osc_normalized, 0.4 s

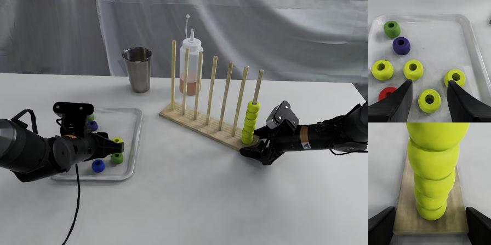R 432 -176 12, 39 72 -58, 87 -49 -2, 71. L 371 202 53, 78 -1 -62, -2 -100 0, 37. Camera -62 -20 513, 74 3 -67, 5 -100 2

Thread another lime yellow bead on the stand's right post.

[0.000, 0.000, 0.000, 0.000, 0.000, 0.000, -0.26, 0.018, 0.000, -0.061, 0.000, 0.000, 0.000, 0.23]
